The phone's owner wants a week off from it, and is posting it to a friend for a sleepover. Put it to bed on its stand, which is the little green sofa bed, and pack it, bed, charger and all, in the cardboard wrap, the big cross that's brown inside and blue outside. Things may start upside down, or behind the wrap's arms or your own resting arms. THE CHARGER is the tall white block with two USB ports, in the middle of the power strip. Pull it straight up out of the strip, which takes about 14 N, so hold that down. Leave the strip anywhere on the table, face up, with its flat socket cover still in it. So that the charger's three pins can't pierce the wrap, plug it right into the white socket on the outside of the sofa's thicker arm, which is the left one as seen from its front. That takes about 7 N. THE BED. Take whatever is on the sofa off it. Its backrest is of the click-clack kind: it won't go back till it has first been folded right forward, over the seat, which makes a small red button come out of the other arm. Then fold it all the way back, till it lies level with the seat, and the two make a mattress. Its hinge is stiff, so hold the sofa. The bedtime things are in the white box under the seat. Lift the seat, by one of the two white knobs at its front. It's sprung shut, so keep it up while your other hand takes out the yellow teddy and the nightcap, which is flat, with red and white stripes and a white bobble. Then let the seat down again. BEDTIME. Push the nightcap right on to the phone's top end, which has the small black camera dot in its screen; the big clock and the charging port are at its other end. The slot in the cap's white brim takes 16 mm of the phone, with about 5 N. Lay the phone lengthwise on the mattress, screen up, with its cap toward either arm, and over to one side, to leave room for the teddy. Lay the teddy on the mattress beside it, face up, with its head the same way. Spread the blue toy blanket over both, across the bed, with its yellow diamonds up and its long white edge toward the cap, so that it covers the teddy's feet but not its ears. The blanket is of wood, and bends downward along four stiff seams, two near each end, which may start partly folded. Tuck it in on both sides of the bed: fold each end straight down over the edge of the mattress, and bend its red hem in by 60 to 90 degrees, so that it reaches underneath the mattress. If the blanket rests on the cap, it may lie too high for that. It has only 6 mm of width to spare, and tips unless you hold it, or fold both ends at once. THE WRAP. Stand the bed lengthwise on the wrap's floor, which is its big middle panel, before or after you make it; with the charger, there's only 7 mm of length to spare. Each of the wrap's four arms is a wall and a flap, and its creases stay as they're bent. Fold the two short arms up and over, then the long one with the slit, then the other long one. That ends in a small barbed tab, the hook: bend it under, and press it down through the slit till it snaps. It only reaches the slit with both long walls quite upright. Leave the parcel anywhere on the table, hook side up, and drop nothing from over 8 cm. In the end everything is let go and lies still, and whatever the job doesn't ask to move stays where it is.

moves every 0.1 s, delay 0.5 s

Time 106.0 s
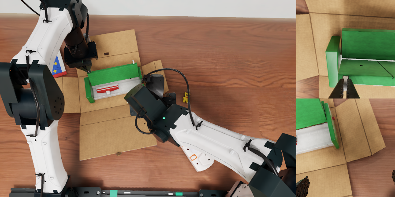C567 R502661322492575566600504508095 L451661345502599488598501522005

R465499514505494500500
R458498515506495501500
R456499515506495501500
R461502510504497500500
